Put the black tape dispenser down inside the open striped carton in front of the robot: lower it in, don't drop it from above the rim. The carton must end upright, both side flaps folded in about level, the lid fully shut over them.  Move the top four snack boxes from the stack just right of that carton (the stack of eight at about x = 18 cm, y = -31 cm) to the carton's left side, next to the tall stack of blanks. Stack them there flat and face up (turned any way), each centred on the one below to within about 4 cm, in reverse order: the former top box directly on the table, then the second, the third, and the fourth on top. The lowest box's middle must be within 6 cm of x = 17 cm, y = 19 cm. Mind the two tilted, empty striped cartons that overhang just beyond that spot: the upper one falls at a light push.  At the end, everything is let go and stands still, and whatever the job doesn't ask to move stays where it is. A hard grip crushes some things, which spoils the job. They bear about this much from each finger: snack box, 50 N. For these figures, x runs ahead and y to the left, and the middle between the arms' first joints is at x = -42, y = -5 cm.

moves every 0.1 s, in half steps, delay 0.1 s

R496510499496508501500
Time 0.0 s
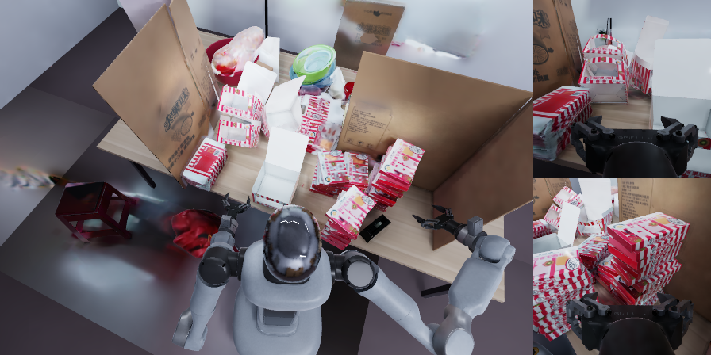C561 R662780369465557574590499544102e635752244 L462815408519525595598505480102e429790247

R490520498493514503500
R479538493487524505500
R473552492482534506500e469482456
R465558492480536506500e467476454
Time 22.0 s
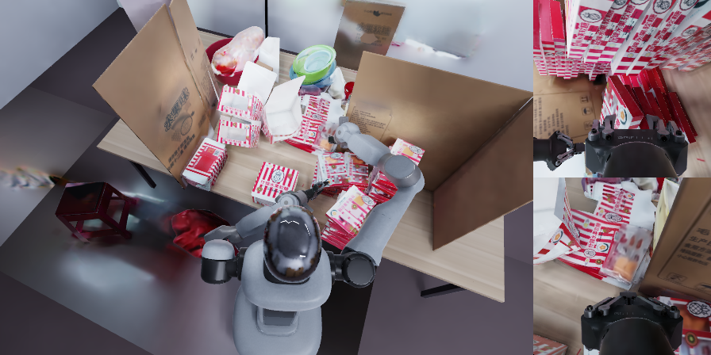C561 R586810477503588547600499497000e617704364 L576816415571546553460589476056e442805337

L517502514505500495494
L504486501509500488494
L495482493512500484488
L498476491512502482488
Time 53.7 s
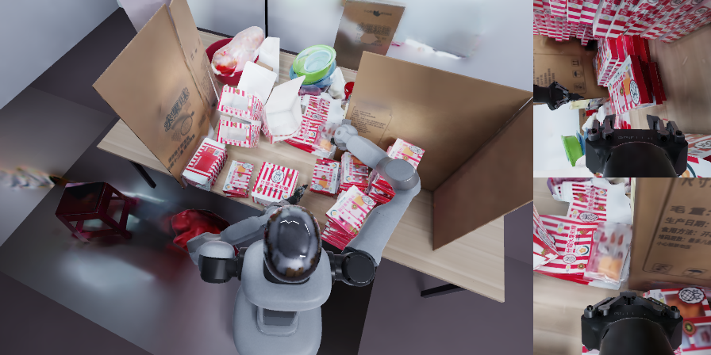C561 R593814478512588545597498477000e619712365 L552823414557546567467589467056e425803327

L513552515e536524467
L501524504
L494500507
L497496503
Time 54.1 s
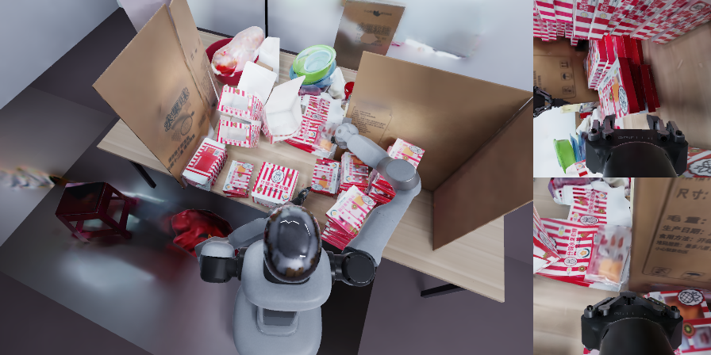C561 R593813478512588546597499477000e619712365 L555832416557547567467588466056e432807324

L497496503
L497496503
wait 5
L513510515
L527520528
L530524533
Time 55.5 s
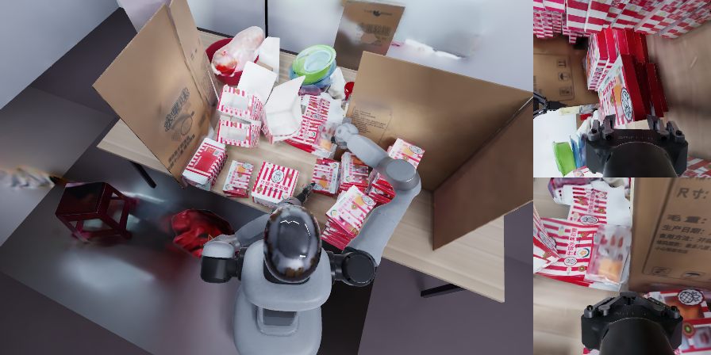C561 R593813478512588546597499477000e619712365 L562835424557547568467588467056e440809326

L503486505513498488494
L497484495515500487488
L495480495515500487488
L497480495515500489488
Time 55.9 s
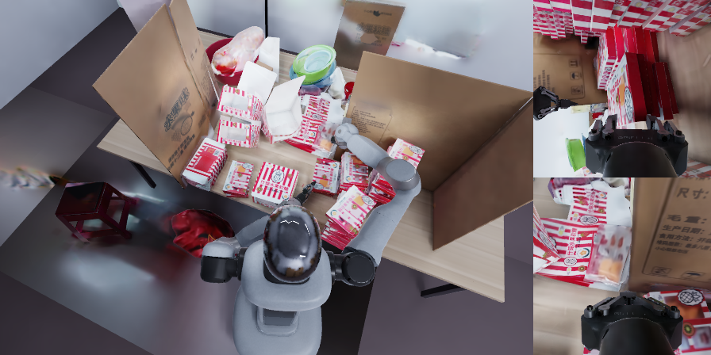C561 R593813478512588546597499477000e619712365 L563832426559536572474593475046e440809324

L499482496514500491488
L498488498510500492488
L498496498505500495488
L498496498503500497488
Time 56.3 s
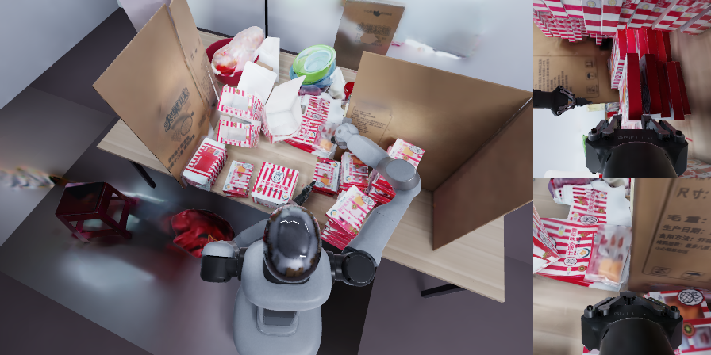C561 R593813478512588546597499477000e619712365 L563828425561525575480597484031e439810320

L498496498503500497488
L494470499507500495488
L490442498508500493494
L490422500510500492494
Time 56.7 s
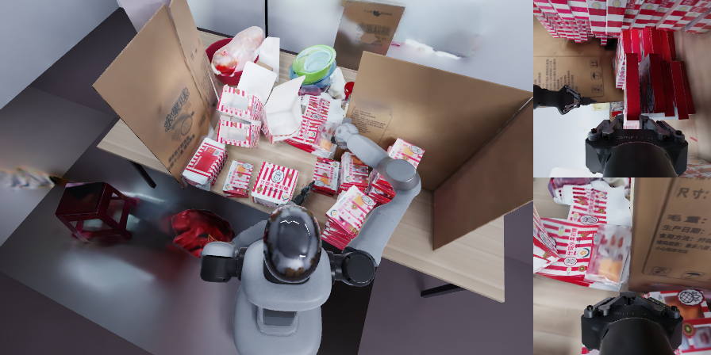C561 R593813478512588546597499477000e619712365 L562825425562521576483598487026e438810319

L490416500510500490494
L494448501508500493504
L498478502
hold
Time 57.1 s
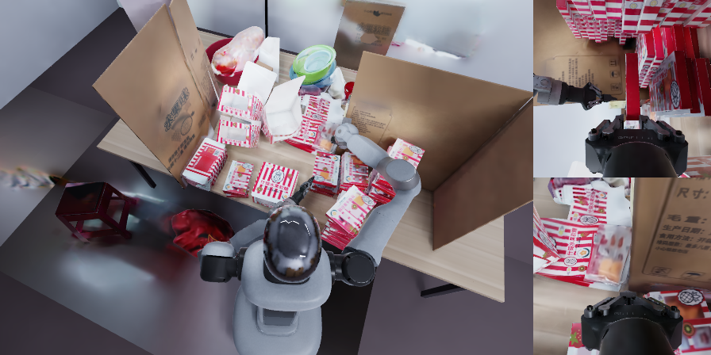C561 R593813478512588546597499477000e619712365 L560813425563514577487599493025e434809319

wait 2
L469498499
L438500501503500497500
L401498505505498495500
L382498505505498495500
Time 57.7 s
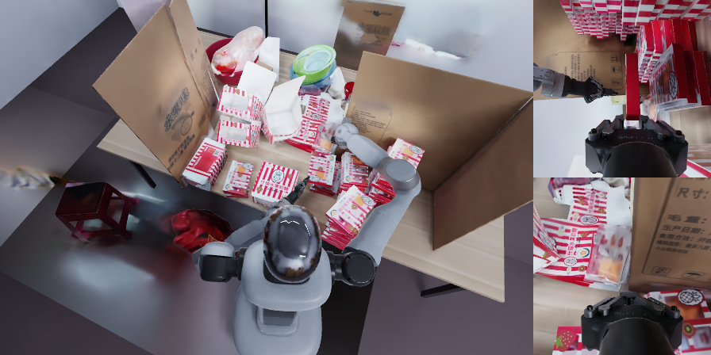C561 R593813478512588546597499477000e619712365 L551813425563512577489599494025e428807316

L372498507
L374496505
L374494503
L374496503502498498500
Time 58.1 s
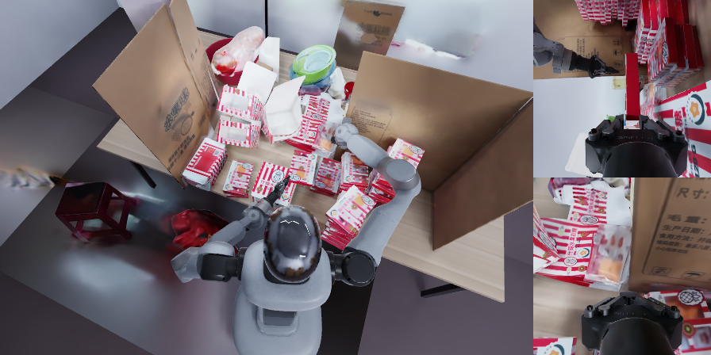C561 R593813478512588546597499477000e619712365 L525813426562509578490599496025e409799308

L374498503e429442460
L374500503
L370498504
L370500506
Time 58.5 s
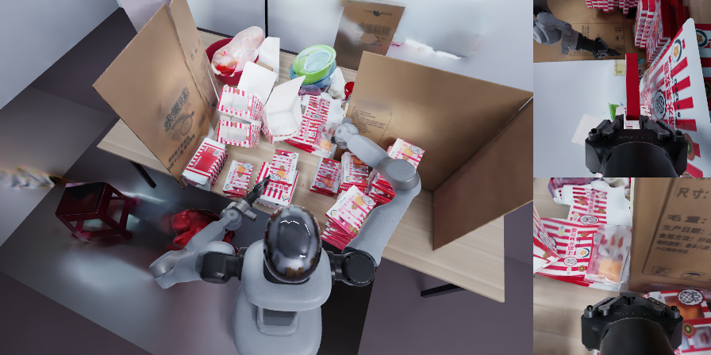C561 R593813478512588546597499477000e619712365 L500813427562508578492600496025e394786301

L370506506
L370506506500496502500
L368506506
L370506506
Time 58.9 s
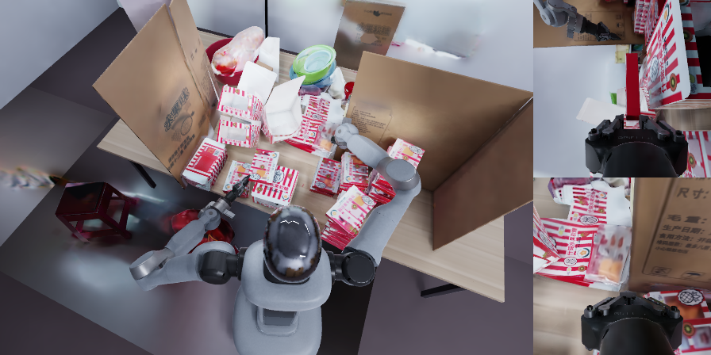C561 R593813478512588546597499477000e619712365 L474813427561508579492600497025e383770298

L365508509
L365510507
L386546506
L408582507500496502500e521546490
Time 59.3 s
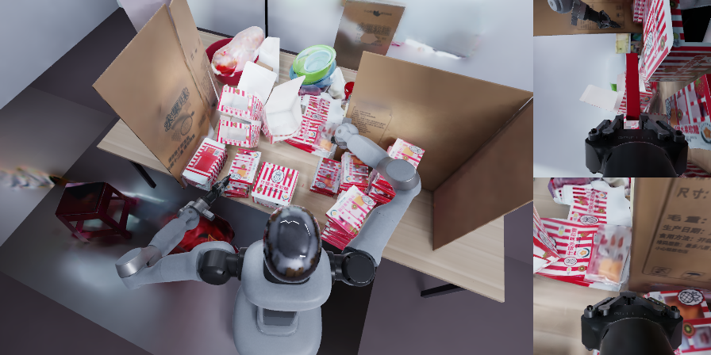C561 R593813478512588546597499477000e619712365 L449814428562508578491600497025e378759297

L448602503e535576491
L474596505
L491576504
L491564504
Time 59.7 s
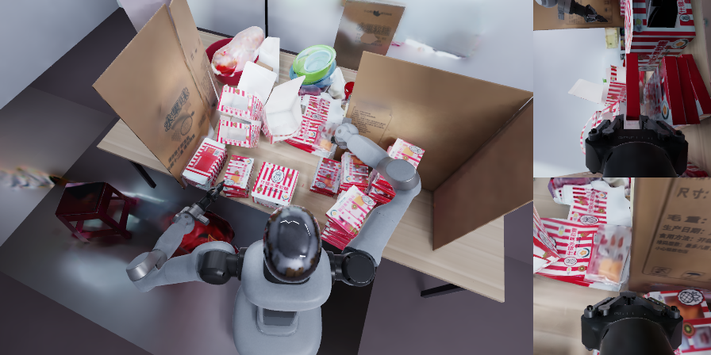C561 R593813478512588546597499477000e619712365 L441832428561508579491600497025e383770296

L492530507490498506514
L498504508483498513512
L504482509478500518520
L513488505469502520513
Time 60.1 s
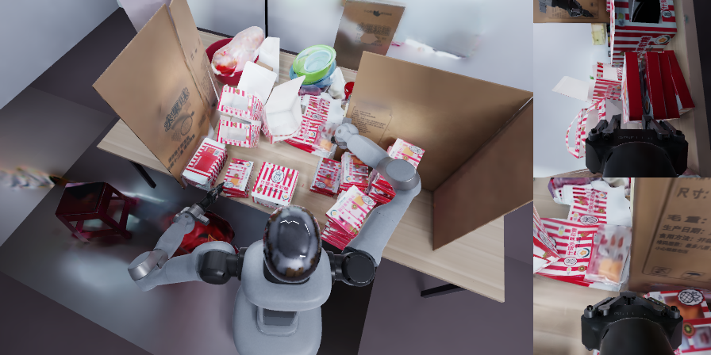C561 R593813478512588546597499477000e619712365 L440838430558519579484598487037e382769298

L512488501469502522516
L511488498471502522510
L497494477481502514507
L481488463490502506500
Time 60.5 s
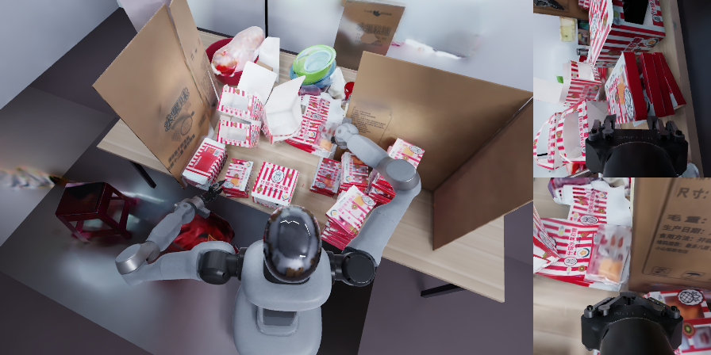C561 R593813478512588546597499477000e619712365 L440837430554544572470590467054e376755301

L475484458493500505500
L479464467
L492474480
L501498488
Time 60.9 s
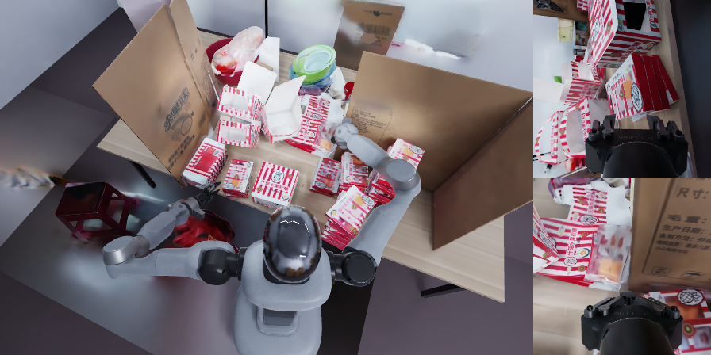C561 R593813478512588546597499477000e619712365 L435832423552548570468588465056e372738303

L501506494
hold
hold
hold
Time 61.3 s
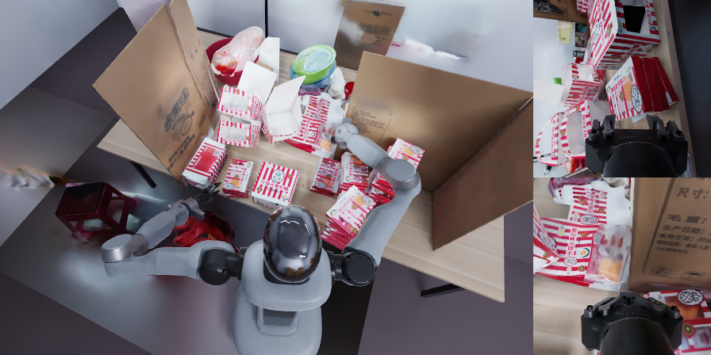C561 R593813478512588546597499477000e619712365 L436832422553548570467588465056e372735304

hold
hold
hold
hold
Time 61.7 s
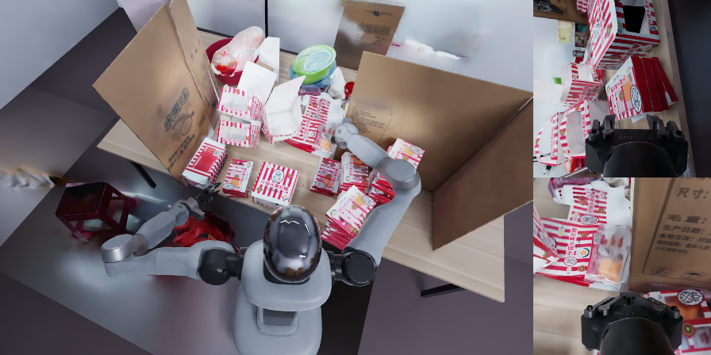C561 R593813478512588546597499477000e619712365 L436832422553548570467588464056e372735304

hold
hold
hold
hold
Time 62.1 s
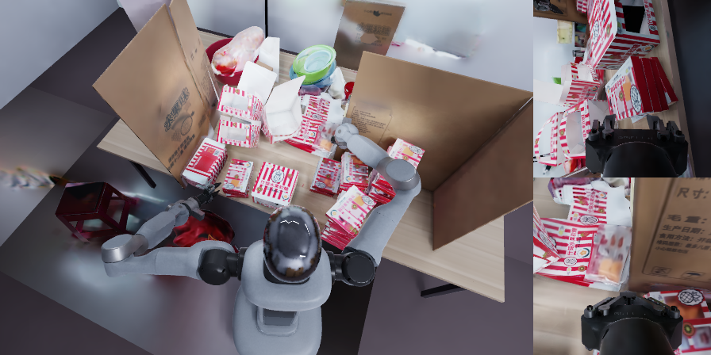C561 R593813478512588546597499477000e619712365 L436832422553548570467588464056e372735304

hold
hold
hold
hold
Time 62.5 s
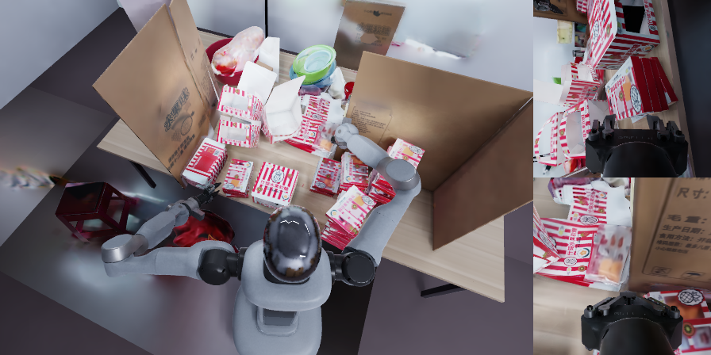C561 R593813478512588546597499477000e619712365 L436832422553548570467588464056e372735304

done
